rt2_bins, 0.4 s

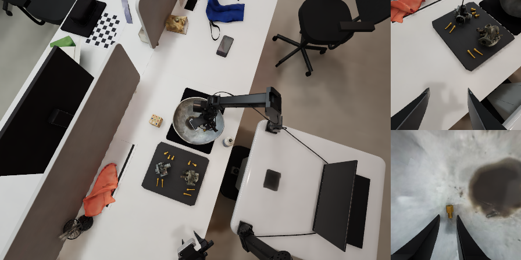R 383 -158 45, -3 37 -93, 74 -62 -27, 28. L 286 377 168, 54 -39 -74, -58 -81 0, 60. Camera 378 61 967, 6 -19 -98, -94 -34 1

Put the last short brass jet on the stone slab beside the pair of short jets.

0 128 132 119 128 128 128 174 128 128 128 128 128 128 80
